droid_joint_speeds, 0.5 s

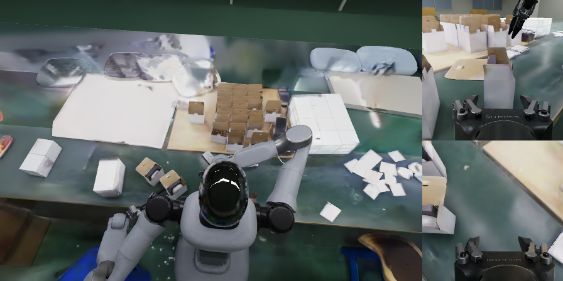R joints -149 -74 103 126 146 -20 63, 297 85 144, 26 27 -93, 73 -68 1, 70. L joints 147 -63 -64 -113 -32 -28 52, 161 281 71, 66 -67 -34, -71 -71 0, 78. Camera -184 28 1355, 49 3 -87, 8 -100 1

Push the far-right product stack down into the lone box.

[0.00, 0.00, 0.00, 0.00, 0.00, 0.00, 0.00, 0.31, 0.15, -0.14, -0.28, 0.03, -0.24, -0.06, 0.34, 0.23]
